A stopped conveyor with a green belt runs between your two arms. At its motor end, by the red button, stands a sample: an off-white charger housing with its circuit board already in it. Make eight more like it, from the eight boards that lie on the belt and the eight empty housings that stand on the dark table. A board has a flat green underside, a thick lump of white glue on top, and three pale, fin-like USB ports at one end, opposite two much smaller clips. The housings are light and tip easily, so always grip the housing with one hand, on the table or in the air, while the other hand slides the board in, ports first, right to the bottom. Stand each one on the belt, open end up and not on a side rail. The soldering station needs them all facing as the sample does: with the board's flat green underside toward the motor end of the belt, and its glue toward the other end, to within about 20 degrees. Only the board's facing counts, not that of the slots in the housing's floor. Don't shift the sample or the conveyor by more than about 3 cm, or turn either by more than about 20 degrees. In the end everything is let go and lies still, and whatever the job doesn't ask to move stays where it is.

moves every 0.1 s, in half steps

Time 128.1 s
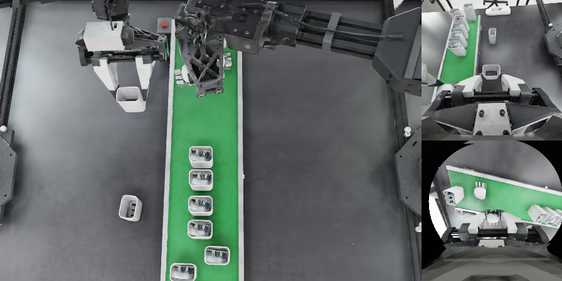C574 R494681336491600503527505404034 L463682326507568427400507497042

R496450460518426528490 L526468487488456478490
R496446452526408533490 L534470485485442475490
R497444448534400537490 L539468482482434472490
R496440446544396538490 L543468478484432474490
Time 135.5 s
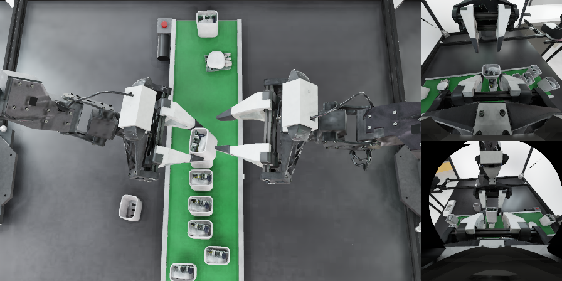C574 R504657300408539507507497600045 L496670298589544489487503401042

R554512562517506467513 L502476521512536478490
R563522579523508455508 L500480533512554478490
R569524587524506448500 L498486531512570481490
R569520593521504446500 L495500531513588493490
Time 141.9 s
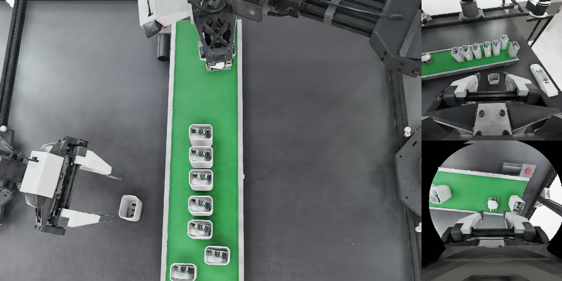C574 R503682350504600500488501599055 L458678277581557487482502402063

R477516495504500507500 L476562488494494530500
R486518495503500508500 L486558495498498523500
R494522492503500506500 L493556499502500518500
R500514492 L496546499503500514500
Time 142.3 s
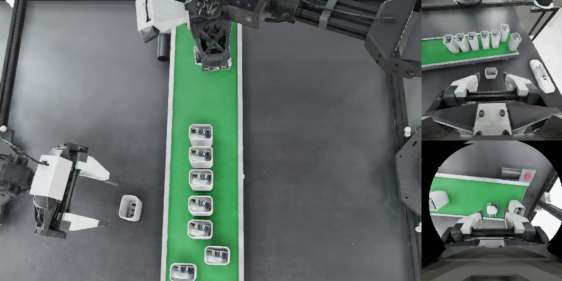C574 R501686350501600501488499599055 L456684276576564487484498401063

R500504492 L497534500505500510500
R500496492 L496528499503502508500
R498492493 L496526499503502508500
R500492492 L497526500503502508500
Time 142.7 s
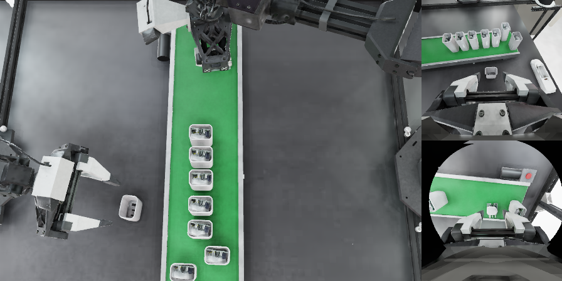C574 R501687350500600501488499599055 L456685276575564487485498401063

R498492490 L497526500503500508500
R498492493 L497518500503500506500
R498490496 L500508497
R499490499
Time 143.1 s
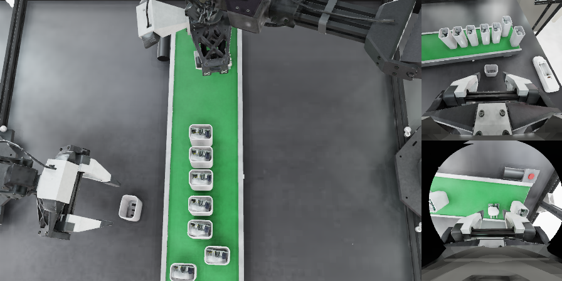C574 R501687349501600501488499599055 L456687276574567488485499401063

R500488500
R501494501
R500496500
hold
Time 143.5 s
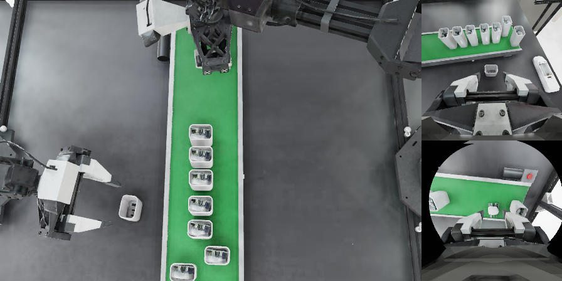C574 R501686349500600502488498599055 L456687276573567488485499401063

hold
R500504500 L503506500
R499510501 L506512500
R497522500499500499500 L511528500500500503500
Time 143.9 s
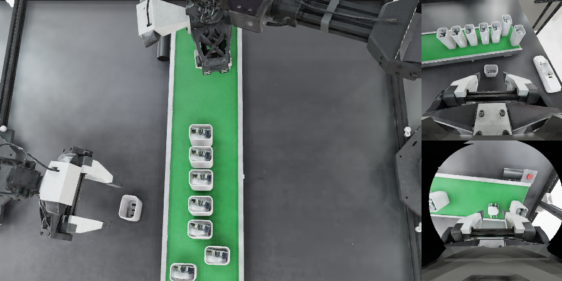C574 R501687349500600502488498599055 L456689275573567488484500401063

R499536501498500496500 L517538500502498504500
R499548501497500494500 L520546499
R500558500496498493500 L521546498501498501500
R500554500496498493500 L516536498
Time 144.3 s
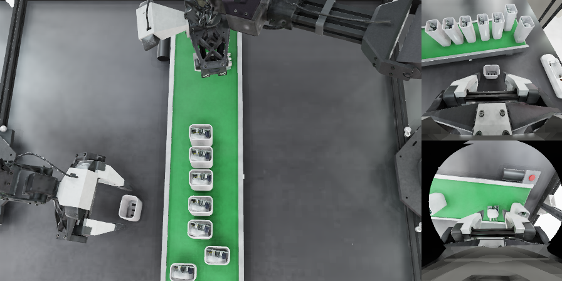C574 R500691349501600502488499599055 L460697275572569489485501401063

R500544500497500494500 L510524498
R501534501 L503512500
R500526500 L500506500
R503522500
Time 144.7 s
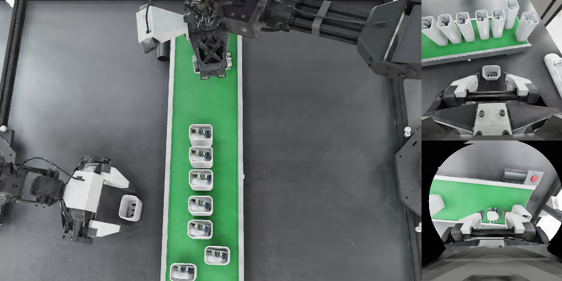C574 R500693349501600501488499599055 L461699275572568489484501401063

R503524500
R503522500
R503522500
R503516500
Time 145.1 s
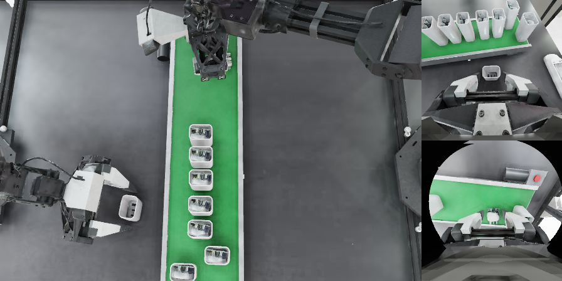C574 R500695349502600501488500599055 L461699275572568489485501401063

R500510500
R500504500
L496502502
hold
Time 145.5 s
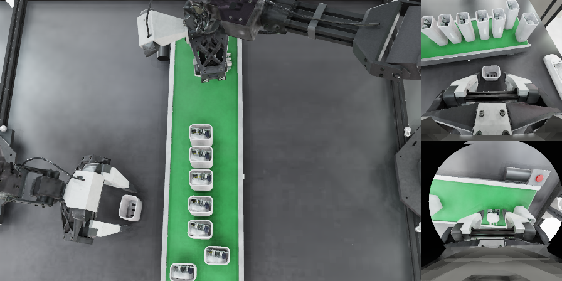C574 R500696349503600500488500599055 L461699275572568489485500401063

hold
hold
R499500501500500500460 L499500501500500503460
R499500501500500500460 L501498501500500500460
R493474504502500504460 L504480498498500496460
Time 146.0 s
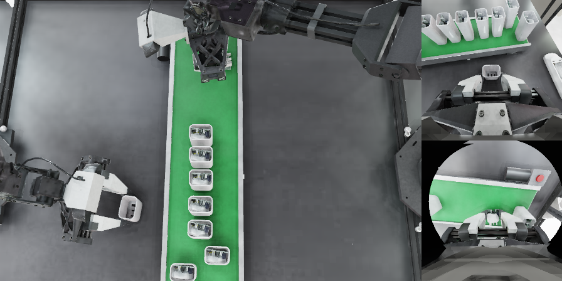C574 R500696349503600500488500599034 L461699275572569489484500401042

R487448507503500508466 L510462498497500492460
R490434507503500508466 L504448498498500493460
R492424506503500508466 L499442501498500496460
R495408490506502517490 L503434506498500493490
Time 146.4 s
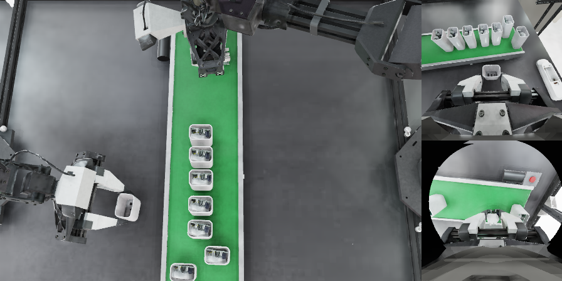C574 R499689349501600501488499599034 L461690274574566488484499401042

R497398477508504524490 L510426510498500490490
R495386438516506548490 L530428523500496486490
R494384398517508566490 L548432534501494484490
R489382369515508589490 L566442546501492482490
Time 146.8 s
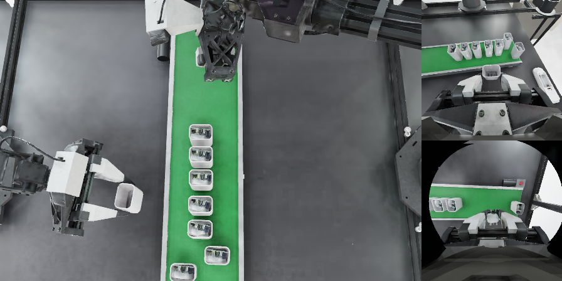C574 R498672339472595510495488599034 L465680278579560489487499401042

R493390356510508597490 L577446553502490480490
R496398359501506600490 L582456556504492482490
R500400363494502602490 L584464554504494484490
R499414373486498594490 L585472556502496486490
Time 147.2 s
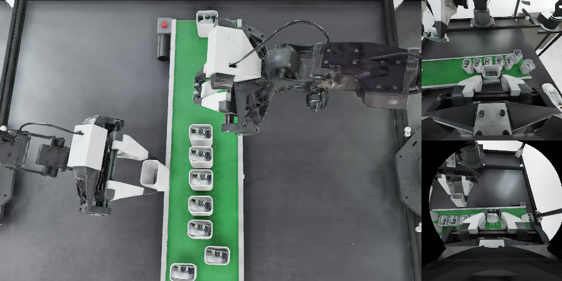C574 R495654314423562512507489599034 L478673286585552493492500400042

R499428381481494587490 L585476556502498486490
R499460419483496561490 L582480556503500489490
R497486448491492538490 L581482554503500489490
R495510476498496517490 L568488548503502491490
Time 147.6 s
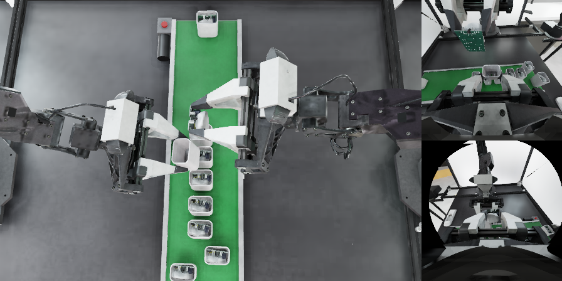C574 R493646301406532507507500600034 L490671295588547493492501400042

R494524492500498506490 L558488538501502493490
R496532496 L539490526
R497528497 L526490516
R500524497 L517490511
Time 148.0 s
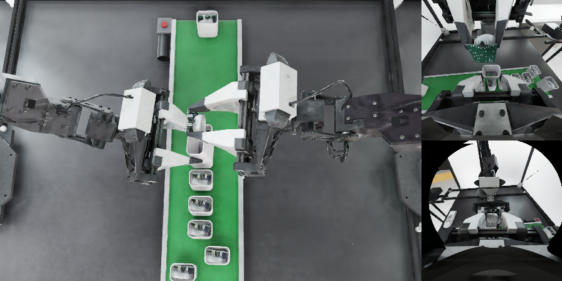C574 R492647300405530507507500600034 L495671297588546492490501400042

R500520497 L513490510
R501520499 L512490511
R500520497 L512490511
R501518499 L510490512
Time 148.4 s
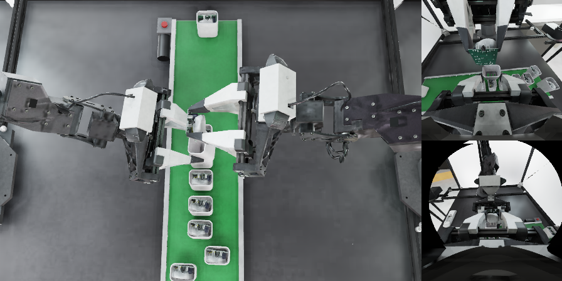C574 R492648300405530507507500600034 L496671298589546492490501400042

R501514499 L507492507
R500508500 L504496504
hold
hold
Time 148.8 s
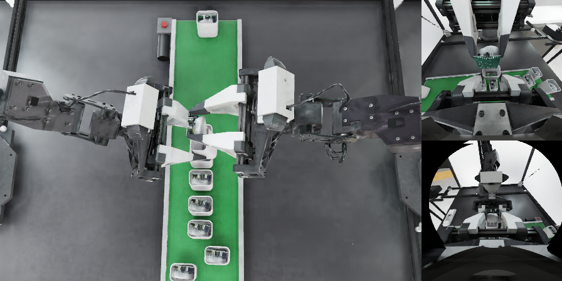C574 R493649300405531506506500600034 L497670299589545493491501400042

hold
hold
R499502499499500499490
R497500497496500499490
R496504496
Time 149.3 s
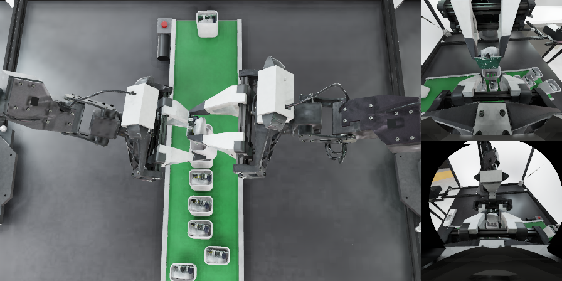C574 R493650300405532506507501600034 L497670299589545493491501400042

R493506493496500496490
R491504495
R490504496
R490498499
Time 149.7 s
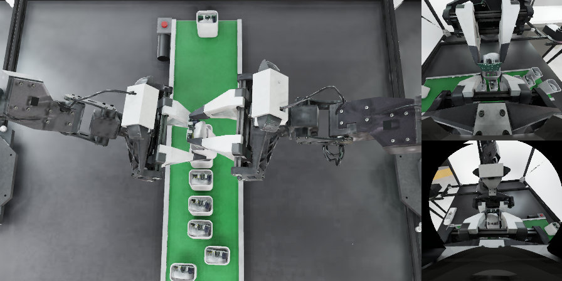C574 R492653300406535506507503600034 L497670299589545493491501400042

R490500499
R494506497
R499512499
R504522496
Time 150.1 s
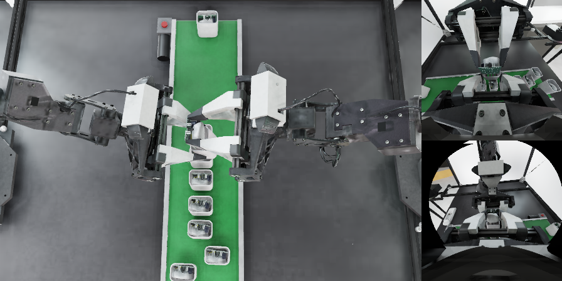C574 R492655300406534506507503600034 L497670299589545493491501400042

R508530497
R508530497
R507528498
R504522498
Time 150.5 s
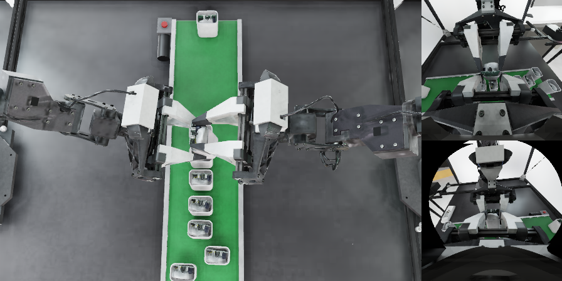C574 R493660299406534506507503600034 L497670299589545493491501400042

R503514497
R503506497
R503504497
R501502496
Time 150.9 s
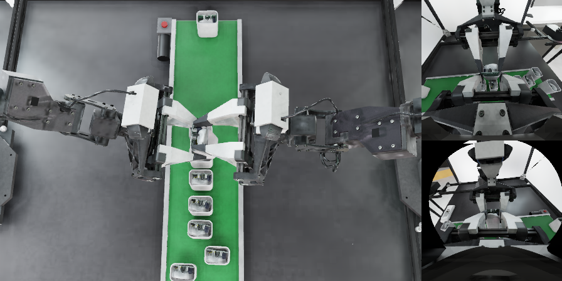C574 R493661299406533506507503600034 L497670299589545493491501400042

hold
hold
hold
hold
R500500500500500500514
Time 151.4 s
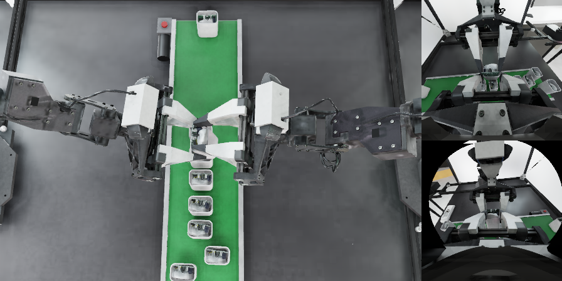C574 R493661299406533506507503600034 L497670299589545493491501400042

R500500500500500500509
R500500500500500500508
hold
R509494503
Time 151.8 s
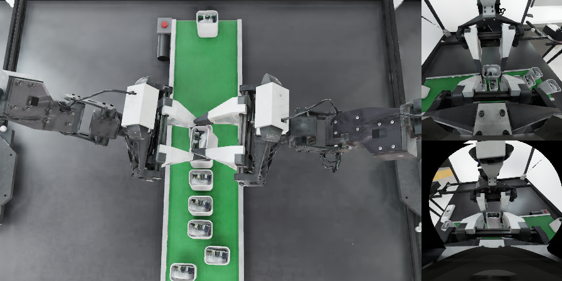C574 R494662299406534505507503600042 L497670299589545493491501400042

R517486500
R534470502
R547458500
R545456499 L500498503501502499490
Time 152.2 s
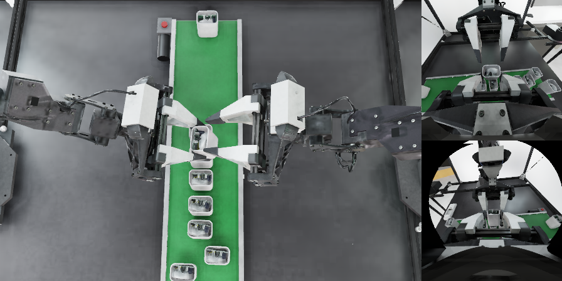C574 R499658299406534505507503600042 L497670299589545492491501400042

R541462500 L500494506501506496490
R533468500 L499488521505520486490
R528472502 L498480534509532479490
R527472503 L497484550509550479490
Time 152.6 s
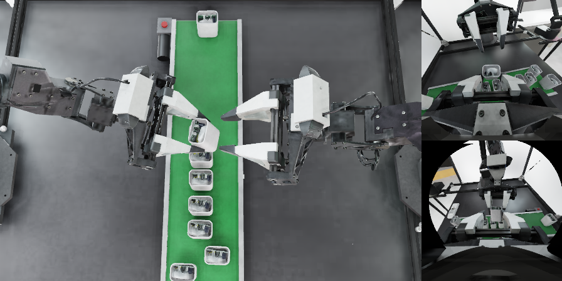C574 R505653298406534505506503600042 L497668303591537481477507403042

R528474505 L497488552508566480490
R529470508 L495504555510584490490
R529474508 L490516554511596497490
R529474510500504503500 L486534553524610512490
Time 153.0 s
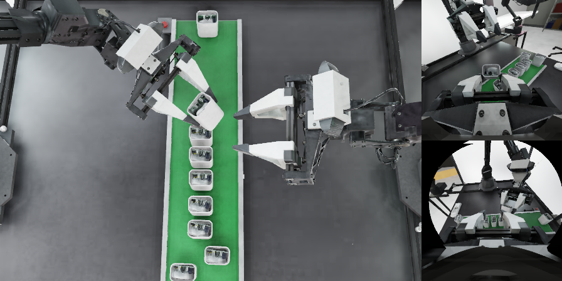C574 R510649297406533504506502600042 L497668314572534439432515428042

R529472510 L485548554536620523490
R529474510 L486560550548612534490
R529474510 L486570547555600541490
R526478511500504503500 L494564524545570534490
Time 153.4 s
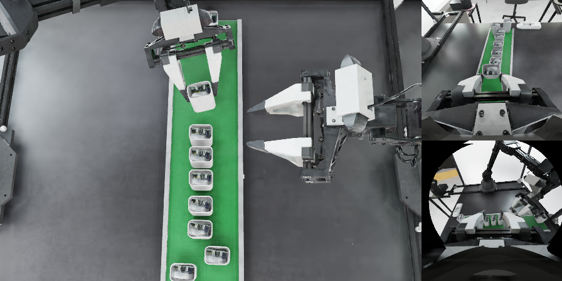C574 R515645297405532505506502600042 L495679326515562423401508487042

R521480509 L499558504532544525490
R516486509 L503546491516520512490
R510492510 L504536487506506503490
R505496510 L505528489
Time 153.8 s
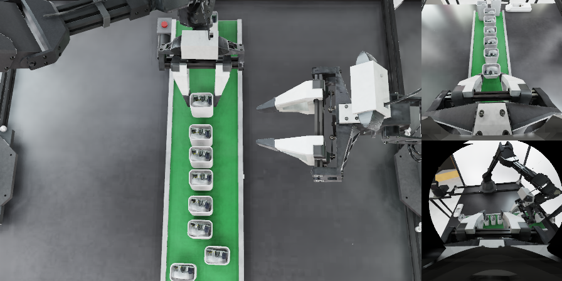C574 R517643297405531505506502600042 L496687326499570428400500501042

R502498510 L504524487
R500500508 L502516486
R500500508 L503506489
R500500508 L503500489
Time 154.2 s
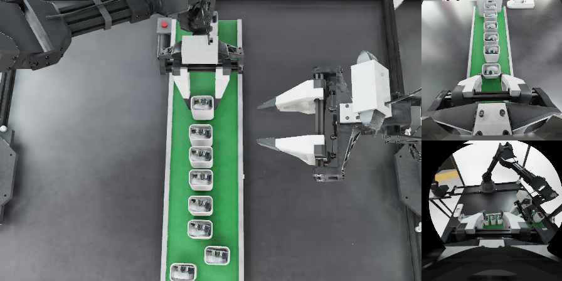C574 R517643298405531506507502600042 L496690325500570429400500501042

R500500508 L503498489
R500498506 L501496490
L503496489
L503496491
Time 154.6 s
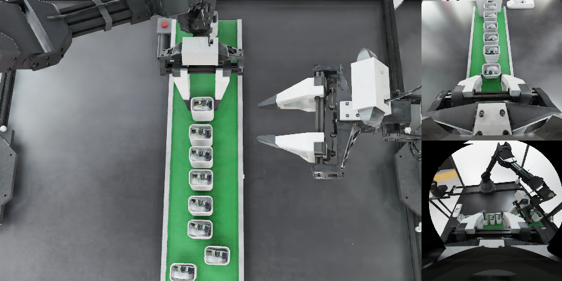C574 R518643299405532506508502600042 L496691325499570428400500501042

L501496493
L501494496
L501494499
L501494501
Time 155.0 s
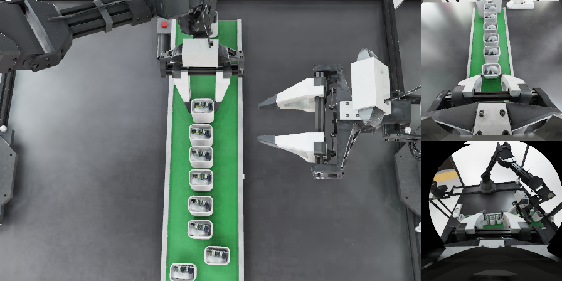C574 R518643299405532506508502600042 L496691324499569428400500501042

L501494501
L501494501
L500494500
L500494500
L500494503
L501496501
L501494501
hold
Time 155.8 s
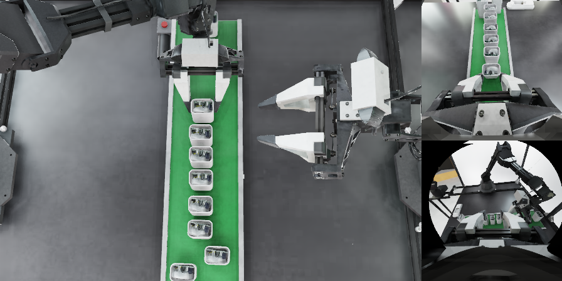C574 R518643299405532506508502600042 L496690324500569428400501501042

hold
hold
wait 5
L500500500501500501517
L500500500500500500517
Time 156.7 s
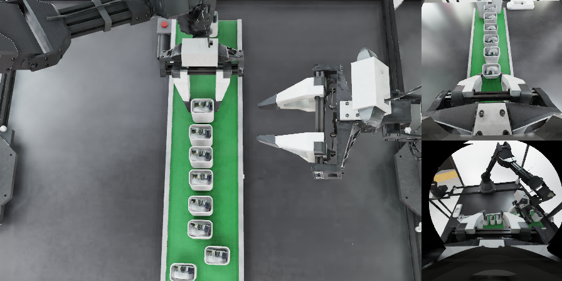C574 R518642299405531506508502600042 L496690324500570428400501501049

L504478504503500497515
L509456511504500493500
L507440513504500493500
L502438518
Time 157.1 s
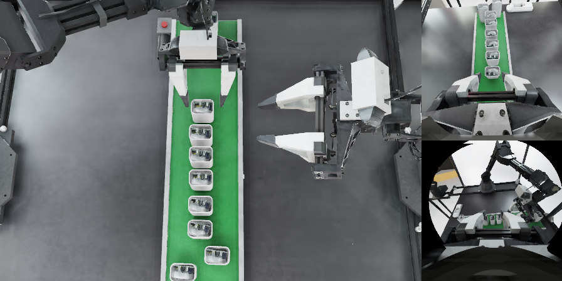C574 R518642299405531506508502600042 L497683325501571429400504502057

L474432516501500501500
L447426519
L406434521500498506500
L376446521497498509500
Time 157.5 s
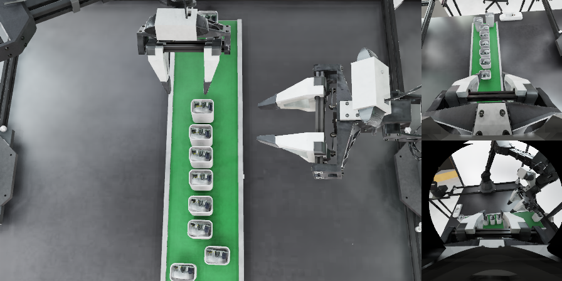C574 R518642299405531506508502600042 L487670326500571430400503503057

L362464515497498506500
L362472510
L397490504
L434504503499496504500
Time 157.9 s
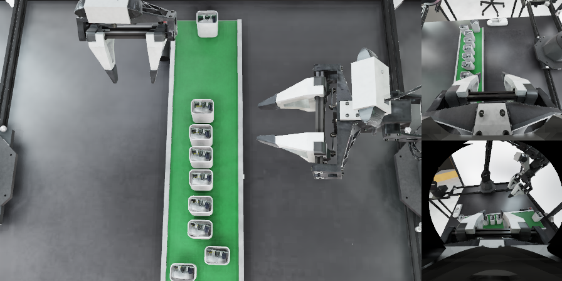C574 R518642299405531506508502600042 L466663327500571429400502503057

L466514501
L484516502
L492514503
L493516504
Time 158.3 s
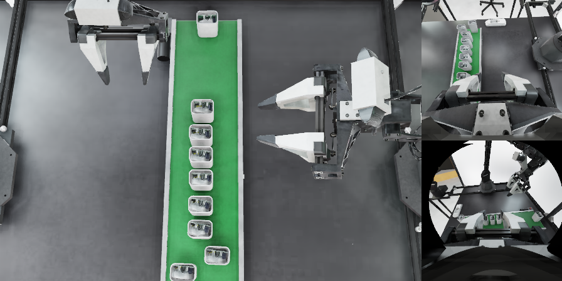C574 R518642299405531506508502600042 L464663327500571429400502503057

L493516507
L495514506
L495512506
L497512503
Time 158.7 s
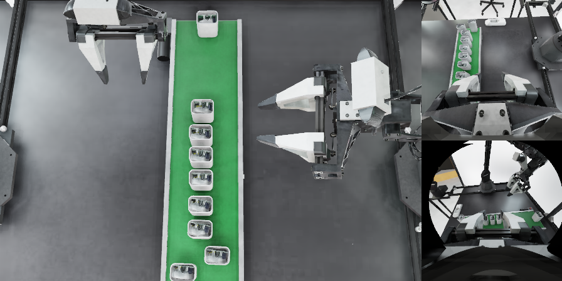C574 R518642299405531506508502600042 L463663327500571429400502502057

L499510501
L500510500
L500506500
hold
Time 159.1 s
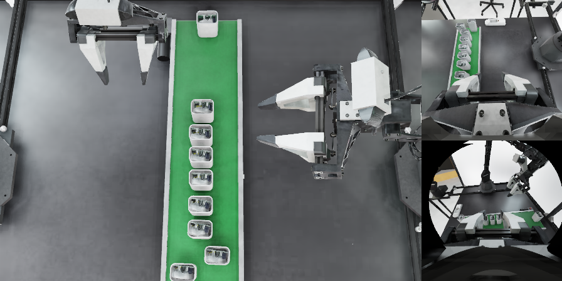C574 R518642299405531506508502600042 L463665327499570429400501502057

hold
hold
hold
hold
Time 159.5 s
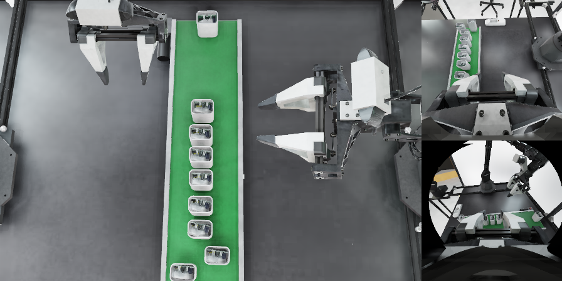C574 R518642299405531506508502600042 L463665327499570429400501502057

hold
hold
hold
hold
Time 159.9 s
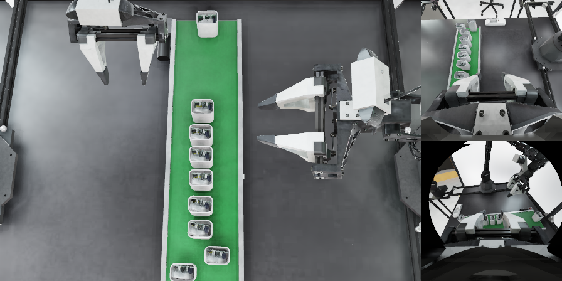C574 R518642299405531506508502600042 L463665327499570429400501502057

hold
hold
hold
hold
